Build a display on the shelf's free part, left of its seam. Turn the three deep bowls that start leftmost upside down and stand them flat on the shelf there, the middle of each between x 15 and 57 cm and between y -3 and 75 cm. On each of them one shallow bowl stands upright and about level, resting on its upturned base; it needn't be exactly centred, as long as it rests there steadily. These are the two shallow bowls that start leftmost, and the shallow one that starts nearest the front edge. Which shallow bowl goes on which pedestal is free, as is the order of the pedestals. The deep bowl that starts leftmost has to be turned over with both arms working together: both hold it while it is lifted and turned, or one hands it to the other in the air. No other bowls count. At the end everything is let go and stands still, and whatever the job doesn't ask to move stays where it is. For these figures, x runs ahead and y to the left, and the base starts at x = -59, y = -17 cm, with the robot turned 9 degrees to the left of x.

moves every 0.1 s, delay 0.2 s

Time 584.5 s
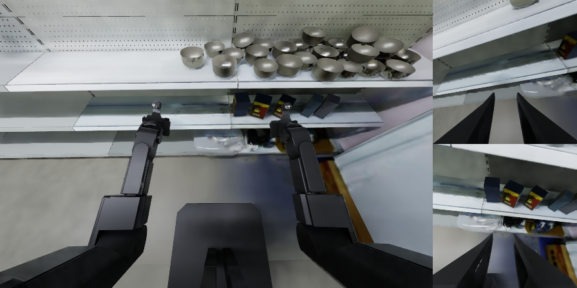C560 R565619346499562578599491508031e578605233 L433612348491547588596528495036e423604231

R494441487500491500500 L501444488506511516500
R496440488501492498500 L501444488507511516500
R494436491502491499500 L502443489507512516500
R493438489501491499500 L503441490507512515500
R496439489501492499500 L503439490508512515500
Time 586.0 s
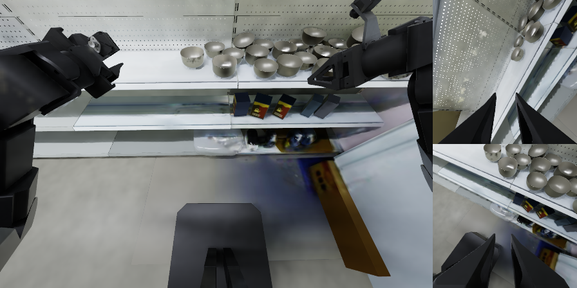C560 R555548324466575557587502549027e627554261 L435540333515525596541587471033e378568242

R501499497 L499496498
R497499498 L500497499
R497500498 L500497499
R497499498 L500497499
R498499498 L499497499
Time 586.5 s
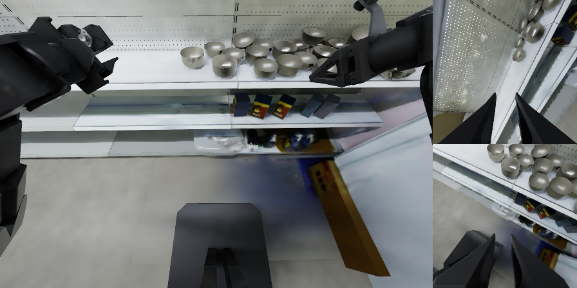C560 R554547323466576556586501550027e628550262 L434537332516523596538588472033e376565242

R499499499 L499497499
L499498499
hold
hold
hold
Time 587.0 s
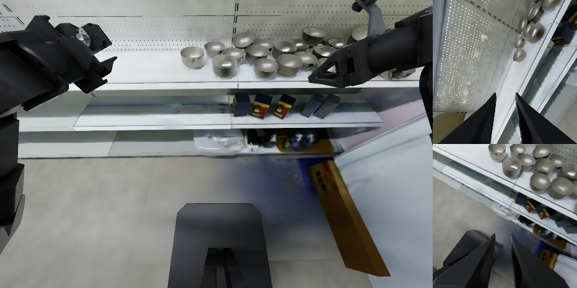C560 R554547322466576556586501551027e628550262 L434536332516523596538588473033e376564242

B505500501
B510501502
B515501502
B518501501
B520502501
B520502501
B520502501
B520502501
